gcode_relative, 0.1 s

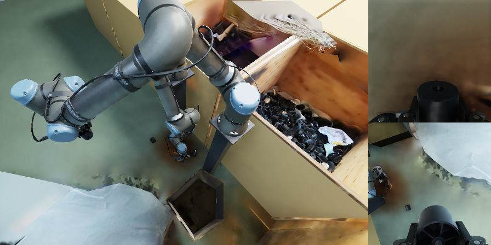R -590 162 963, 6 -6 -100, -97 23 -7, 47. L -115 18 67, 8 6 -100, -41 91 2, 47. Camera -449 -400 1674, 31 38 -87, 78 -63 0

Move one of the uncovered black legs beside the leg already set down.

T1 G91 G1 X0.0 Y0.0 Z0.0 A0.0 B0.0 C0.0 S7.0
T2 G91 G1 X6.7 Y-1.1 Z-0.7 A0.0 B0.1 C0.7 S6.3
